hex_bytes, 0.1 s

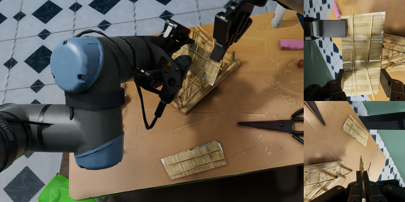R 43 561 405, -47 71 -52, -46 -70 -54, 4. L -26 581 432, 46 71 53, -47 70 -53, 55. Camera 727, -14 87 48, 99 16 0

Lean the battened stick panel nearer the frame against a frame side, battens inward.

800800800800800800FFF800800800800800800381
